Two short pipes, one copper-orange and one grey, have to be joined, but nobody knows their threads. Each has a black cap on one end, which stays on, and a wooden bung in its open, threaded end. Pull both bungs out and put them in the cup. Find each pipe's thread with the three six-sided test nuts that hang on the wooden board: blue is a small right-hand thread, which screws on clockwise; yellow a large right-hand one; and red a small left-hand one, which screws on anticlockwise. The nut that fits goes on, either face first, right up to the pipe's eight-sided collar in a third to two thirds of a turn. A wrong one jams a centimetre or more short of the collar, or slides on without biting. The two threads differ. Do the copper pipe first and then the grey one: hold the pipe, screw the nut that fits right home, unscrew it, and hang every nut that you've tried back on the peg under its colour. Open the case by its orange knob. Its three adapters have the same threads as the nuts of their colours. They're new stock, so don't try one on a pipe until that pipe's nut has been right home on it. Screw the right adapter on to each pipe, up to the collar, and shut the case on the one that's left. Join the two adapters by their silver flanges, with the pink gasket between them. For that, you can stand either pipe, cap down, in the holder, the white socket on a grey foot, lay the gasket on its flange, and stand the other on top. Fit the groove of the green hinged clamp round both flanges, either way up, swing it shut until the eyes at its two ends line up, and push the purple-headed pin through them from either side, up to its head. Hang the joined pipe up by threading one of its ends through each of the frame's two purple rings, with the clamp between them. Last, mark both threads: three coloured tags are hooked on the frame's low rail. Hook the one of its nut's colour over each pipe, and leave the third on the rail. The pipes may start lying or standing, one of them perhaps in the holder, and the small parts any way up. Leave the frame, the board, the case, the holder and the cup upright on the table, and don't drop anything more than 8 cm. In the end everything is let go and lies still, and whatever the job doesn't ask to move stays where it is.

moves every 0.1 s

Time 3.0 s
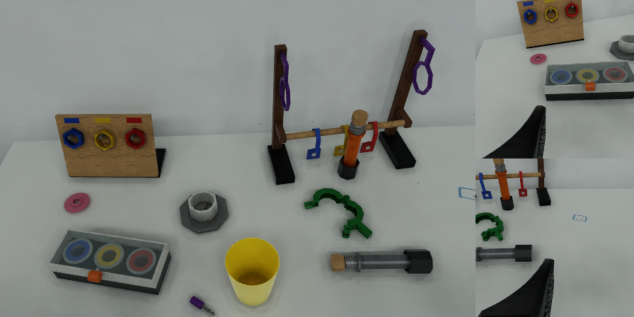C545 R591604295512533594599493490100 L439608293506537593598514488100

R491501517495495501488
R481501533490490503488
R472500552490488505482
R468497563493487506487
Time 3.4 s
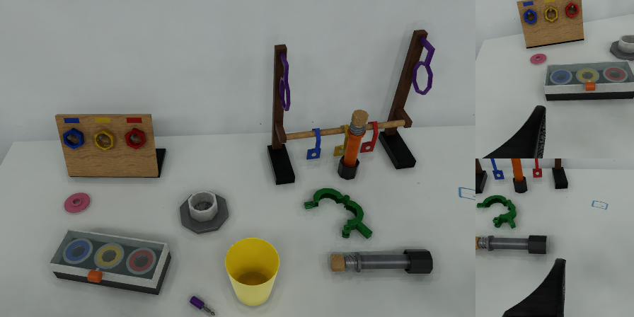C545 R585608305501548588600495501079 L439608293506537593598514488100

R467500569498490506482
R467503570501491505487
R469507570505494502482
R468510569506495502488
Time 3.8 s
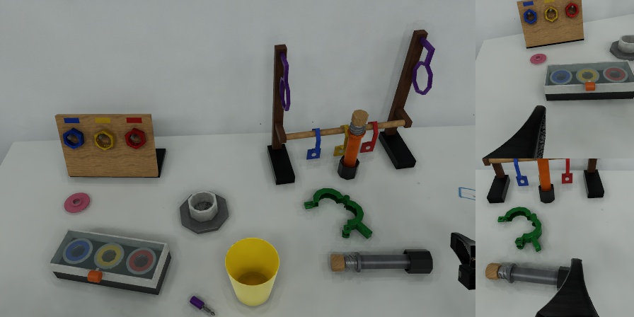C545 R575612324491551585599501510058 L439608293506537593598514488100

R467512568509496501492
R467513567510498501500
R467514565513499500500
R467515563514500500500
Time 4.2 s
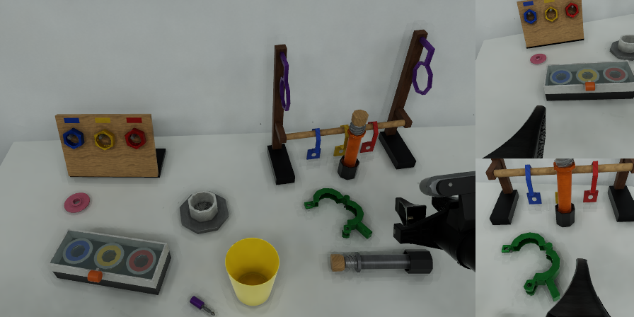C545 R563620348487545589599502513050 L439608293506537593598514488100

R470514556514500500500
R472512551514501500500
R477510542512501501500
R481508536511502501500
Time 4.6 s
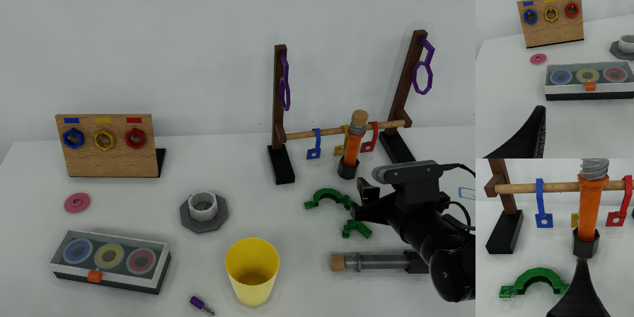C545 R554627363487534593599501513050 L439608293506537593598514488100

R486506528510502501500
R488505524509502500500
R493502515506501500500
R496498509504500499500
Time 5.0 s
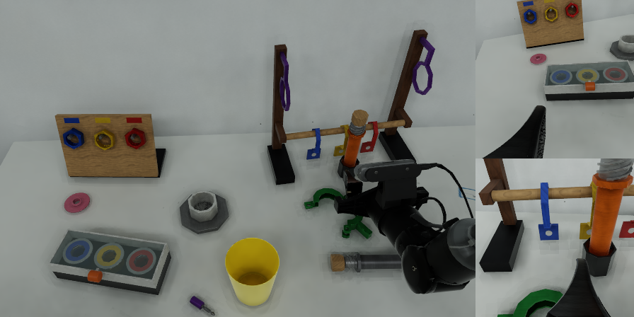C545 R551630370489528595599501511050 L439608293506537593598514488100

R498496504
R499496503
R499497503
R499497503
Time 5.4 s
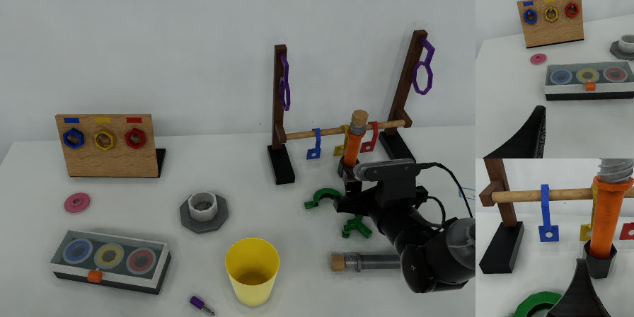C545 R551629370489527596599501511050 L439608293506537593598514488100

R499497503
R499498502
hold
hold
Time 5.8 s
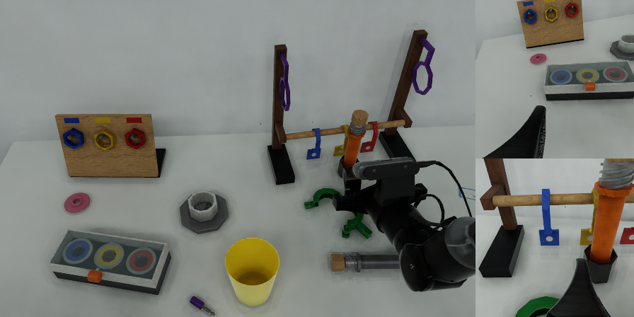C545 R550629371489525596599500511050 L439608293506537593598514488100

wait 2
R499502511500502500500
R499503523500504500500
R498504531500505500500
R498507532498505500500
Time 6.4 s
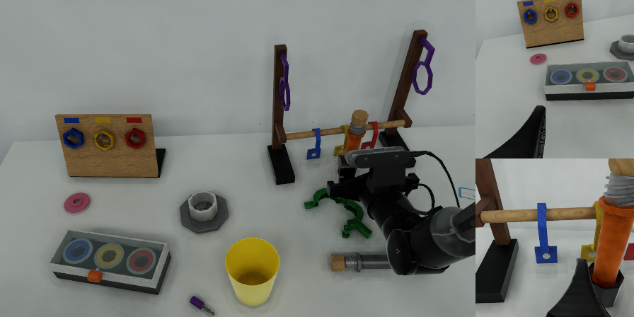C545 R549628379493522597600500508050 L439608293506537593598514488100

R499509524497503500500
R500508518497503500500
R501507509497502500487
R501506504497501500487
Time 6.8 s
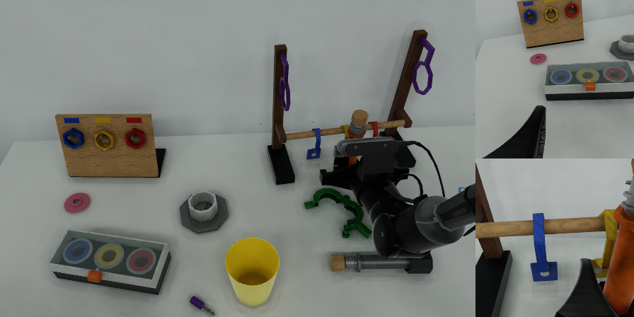C545 R549629384495523597600500505041 L439608293506537593598514488100

R502506500497500500493
R501505499
R501505499
R500505499
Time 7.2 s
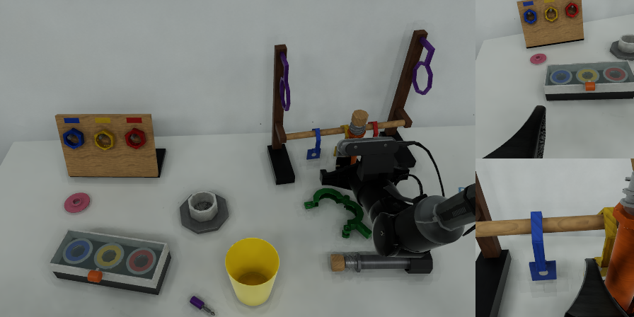C545 R549630384496524597600500504037 L439608293506537593598514488100

R500504500498500500493
R501502500499500500493
hold
hold
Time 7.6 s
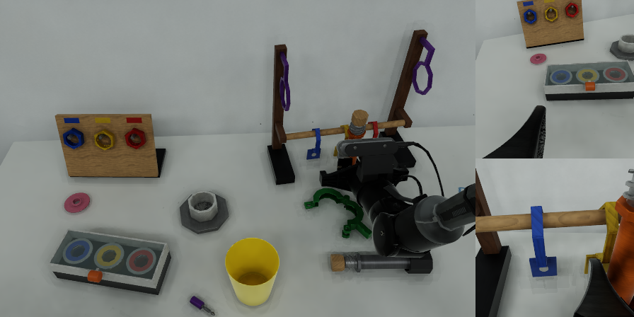C545 R549631384495525597600500505031 L439608293506537593598514488100

hold
hold
R500500500500500500469
R500500500500500500469
R500500500500500500479
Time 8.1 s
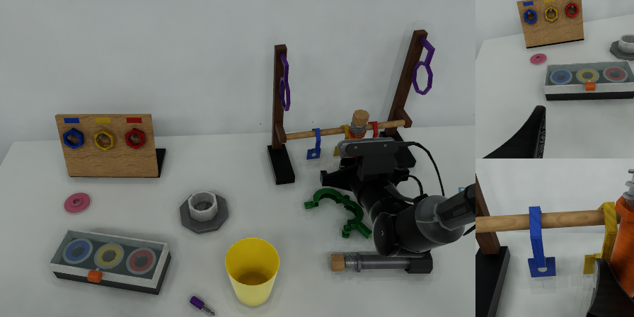C545 R549631384496525597600500504022 L439608293506537593598514488100

R500500500500500500479
R500500500500500500479
hold
R500489499 L507495505497503500490
R500477498501499499490 L514491509495506499490
R495467487504491488490 L537475528489515498484
R492456476510483479490 L557461545485522497488
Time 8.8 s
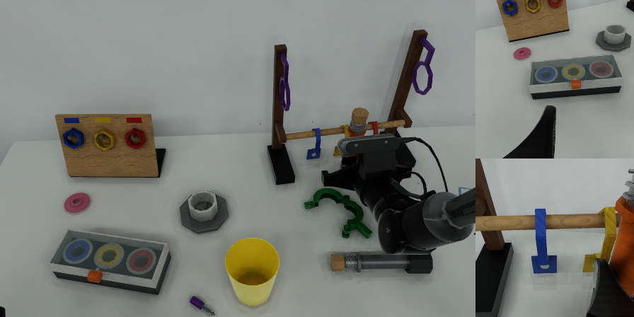C545 R549629383494528596600498507022 L443608295513546588597512479085

R486448476517477471490 L564459554488520498484
R481445480522474469490 L562466553492515498489
R477443488526473469490 L558475549494511498485
R475443493528474471490 L557479547495510498489
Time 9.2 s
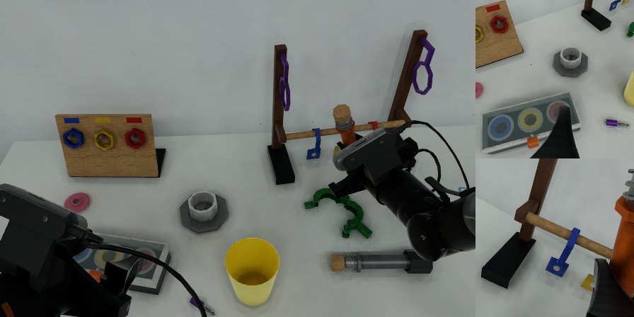C545 R543615376471517594584459534022 L465596314532559574590506457062

R474450497527476474490 L558480546496509498485
R474456499525478477490 L559480545497509498490
R475462501523482482490 L559480544498508498495
R477467502520484485490 L559480543499508498500
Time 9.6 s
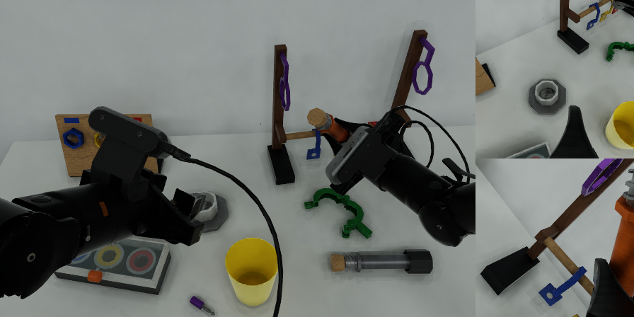C545 R535607376451509587560431541022 L484591330539562568585504448050

R481473502517488490490 L559482540499507498500
R485479502513490493490 L558483539499506498500
R490484501509494497490 L553485535499505498500
R495487500506497500490 L548486532500505499500
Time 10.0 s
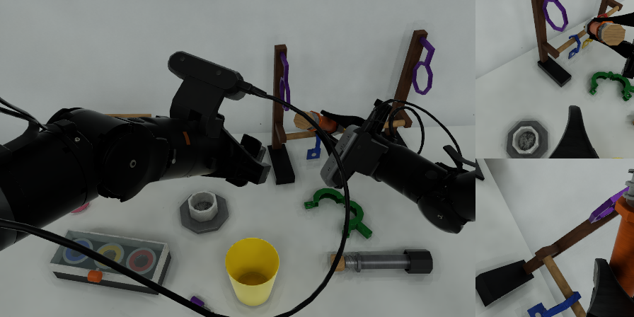C545 R530604376442505582548422539022 L502586344544562565581502442050

R498487500505499502490 L540489526501504499500
R499487501505499502490 L534491521501503499500
R498487501504499502490 L528493517501503499500
R498487501504499503490 L524494514
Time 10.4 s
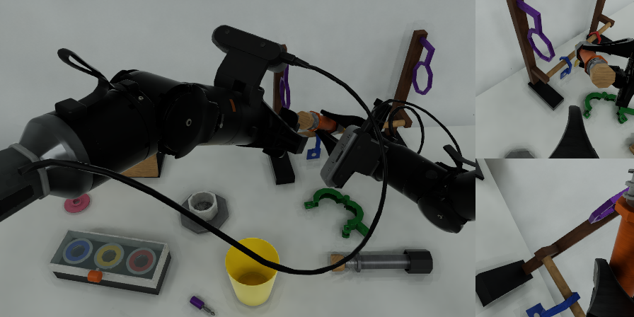C545 R530604377442505582548421539022 L512585352547561564579502439050

R499488501504500503490 L516495508
R499491500503500502490 L510496503
R499495500 L506497500
R500497500 L504497499
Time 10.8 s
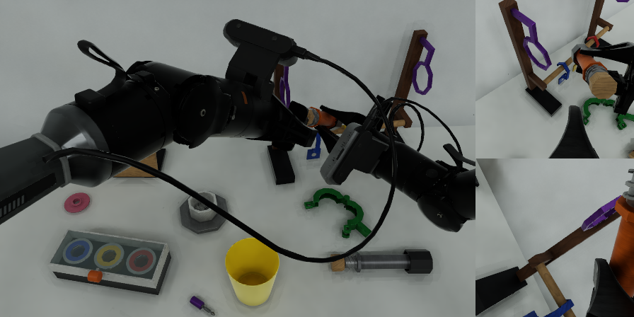C545 R530602377442502581549421537022 L514584353547561563579502439050

R500498500 L504497499
L504498499
L502498500
hold
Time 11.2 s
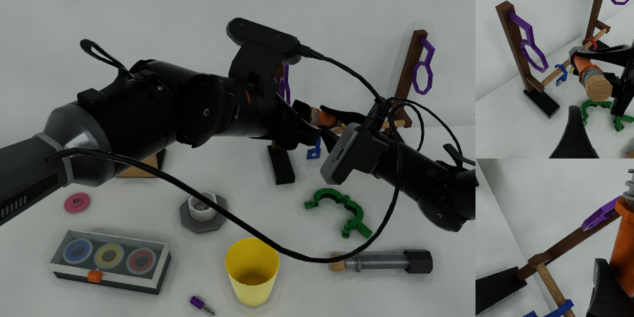C545 R530602377442501581549421537022 L515584353548561563579502438050

hold
hold
hold
L506506507
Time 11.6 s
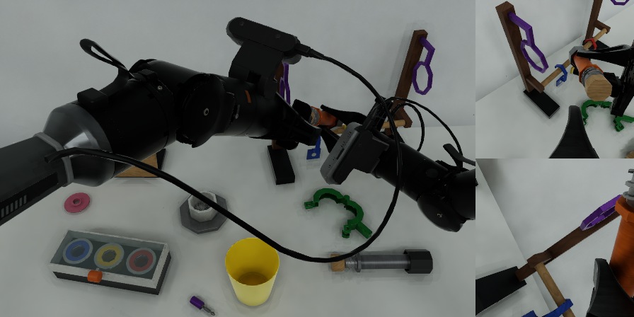C545 R530602377442501581549421536022 L515584353548561563579502438050

L513512514499499499500
L517517518499498498500
L518517520499498497500
L515511517500499497500
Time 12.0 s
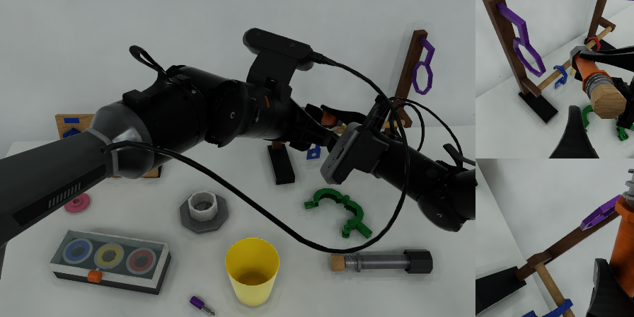C545 R530602377442501581549421536022 L520590359547563562580500440050

L511506513501499497500
L507501508501499498490
L504497504501499498490
L503496502502500498495
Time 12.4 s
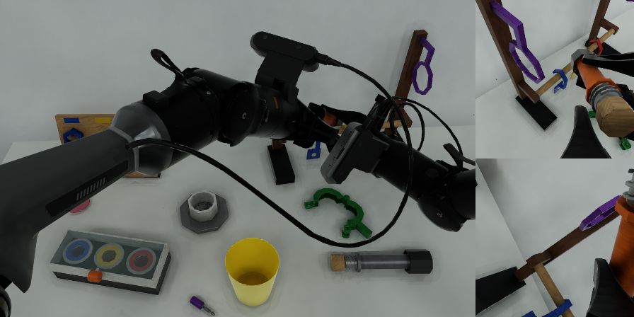C545 R530601377442501581549421536022 L522592361547562562580499441041

L501496501
L501496501
L501497501
L500498500501500499492
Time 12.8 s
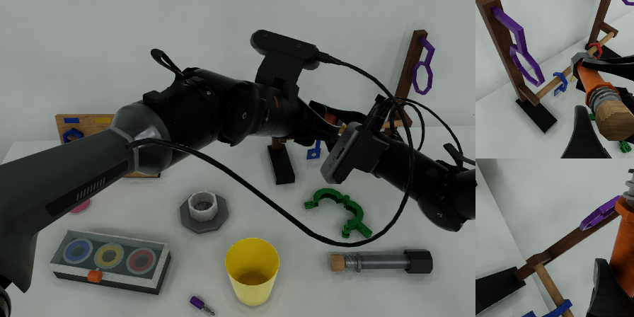C545 R530601377442501581549421536022 L522592361548561563580499440039

L500499500500500499492
hold
hold
hold
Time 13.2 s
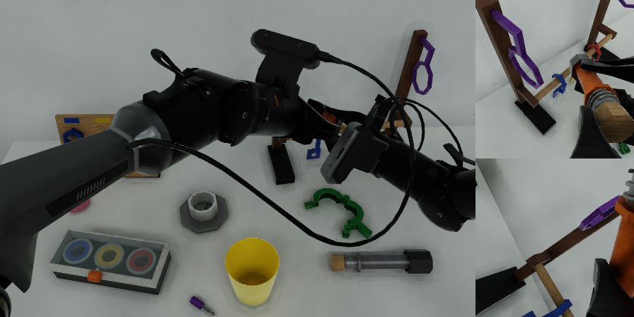C545 R530601377442501581549421536022 L523591361548561563580498440034

hold
L499500500500500500466
L499500500500500500466
L500499500500500500476
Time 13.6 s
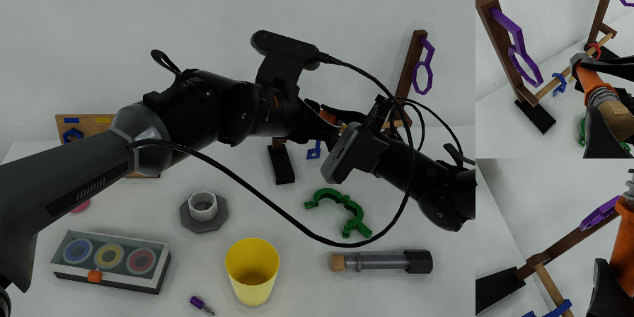C545 R530601377442501582549421536022 L522592361548561563580499440024

L500499500500500500477
L500500500500500500477
hold
L497494497501499500490
L494489494503498500490
L492484492504497500490
L491481491505497500490
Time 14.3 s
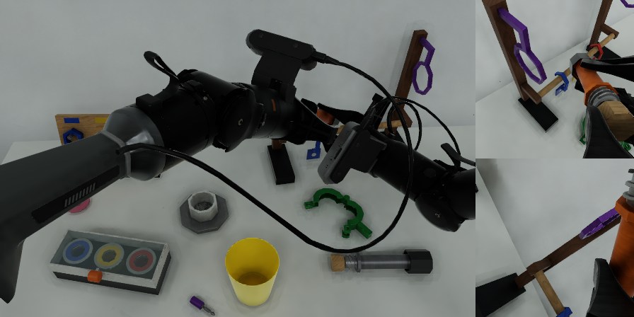C545 R528600376441499580549421536022 L521590360547560565581500442024

R504504502 L490481490505497500490
R507507504498502499490 L489480488505497499490
R508508504497502499490 L490483489505498499490
R506507503497502499490 L491486492504498499490
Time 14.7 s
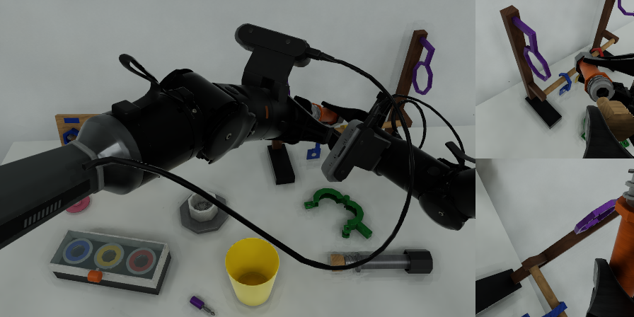C545 R531600377442500582550421535022 L518585356545557569583502445024

R498504500 L493492494503499500490
R493502497 L495495494503499500490
R494500497 L497496495
R494500497 L499496496
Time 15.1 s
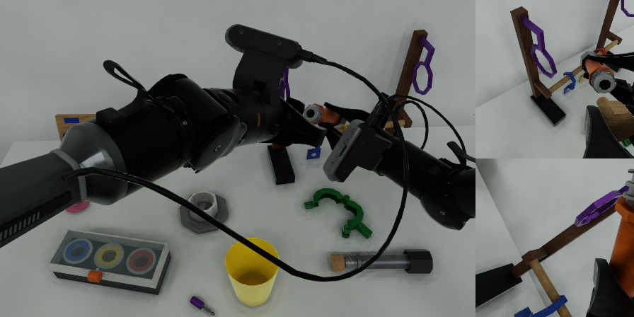C545 R532601377443502582550421536022 L515584355543556571584503446024

R495500498 L501496498
R497500498 L501497499
L502497499
L502497499
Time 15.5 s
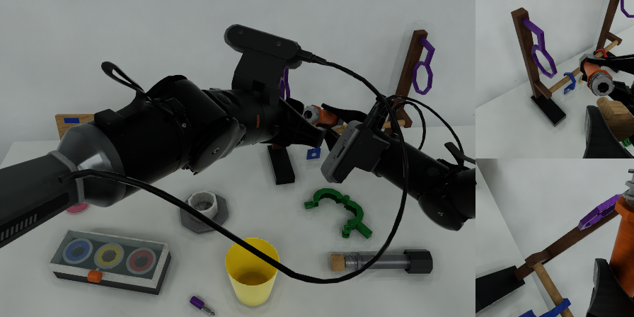C545 R531601377442502582549421536022 L515584355544555571584503446024

L501497499
L501498499
hold
hold
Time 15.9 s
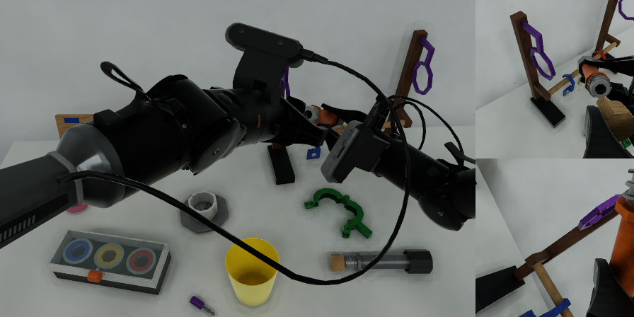C545 R531601377442502582549421536022 L516583354544554572584504446024

hold
hold
L495513489493500506490
L491525478487500511490
L485541465479501518490
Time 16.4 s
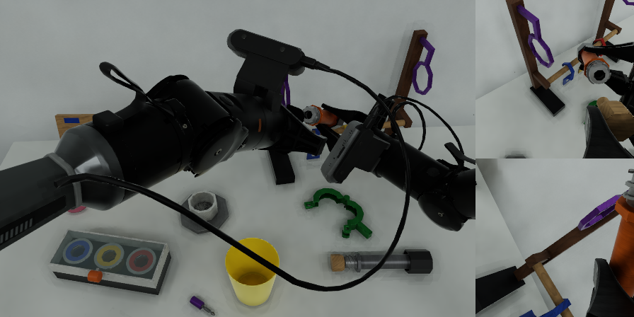C545 R530601377442502582550421536022 L515585352542559569584505445024

L480551456474502521490
L478553453471504522490
L477551453471505521490
L479545457472505518490
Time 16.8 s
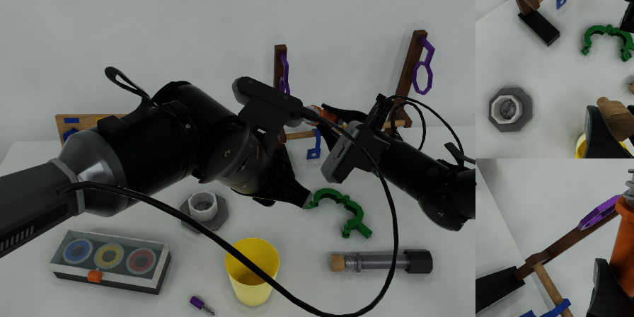C545 R530601377442501582550421536022 L507601336526586544580506441024

L482541462474505516490
L485536469477505514490
L488530475480505512490
L491523481484504509490
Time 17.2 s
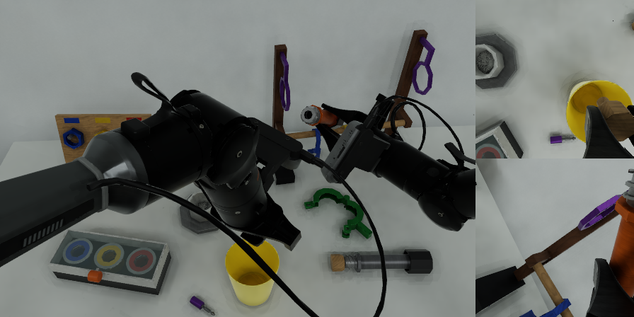C545 R530601377442501582550421536022 L503611325515596522576503435024

L493518484487503506490
L495512491491502504490
L496507495494501502490
L497505498496500502490
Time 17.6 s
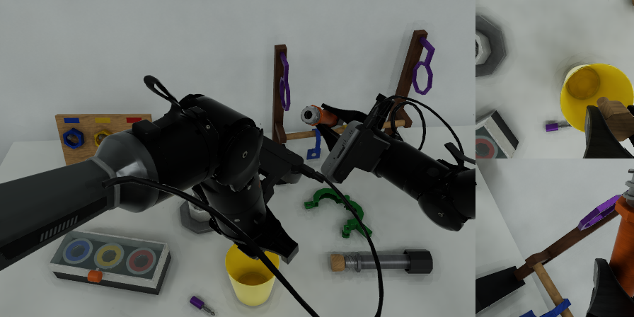C545 R530601377442501582550421536022 L502614322512598515574501433024

L498504499497500501490
L498504500
L498504500
L498503500
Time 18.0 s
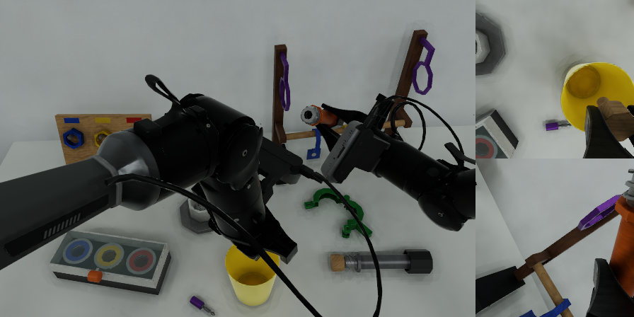C545 R530601377442501582550421536022 L501614322511598513574500433024

L499502500
hold
hold
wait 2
L501507499499500501490
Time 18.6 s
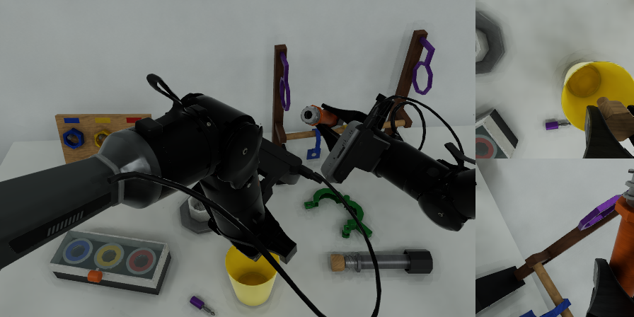C545 R530601377442501582550421536022 L501615322511599512574500433024

L501514498497500503490
L502519498496500504490
L502522499495500504490
L502522499495500504490
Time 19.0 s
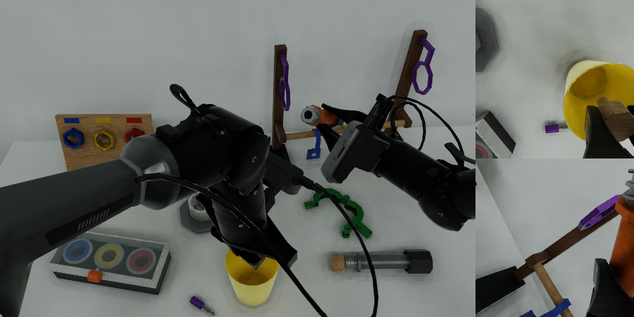C545 R530601377442501582550421536022 L501620322508599508574500433024

L502522499496500505490
L502521499496500505490
L502521500495500504490
L502518499496501504490
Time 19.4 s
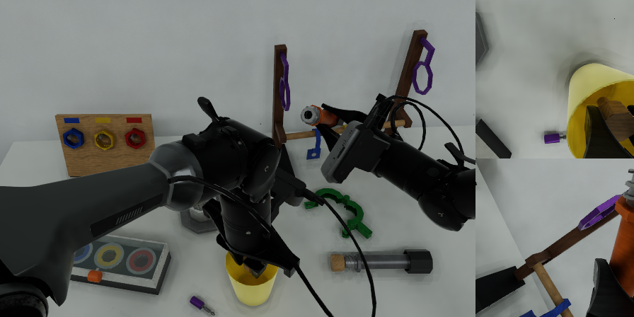C545 R530601377442501582550421536022 L501628323503600502575500434024

L501515499497501504490
L501509498
L501504498
L501501498500501501514
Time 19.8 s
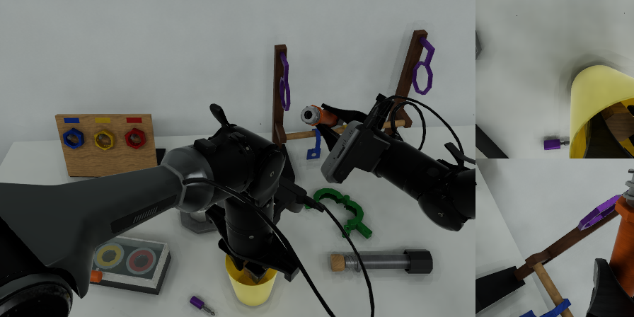C545 R530601377442501582550421536022 L501631323500600500575499434024

L502500498500501500509
L502500498500501500506
hold
hold
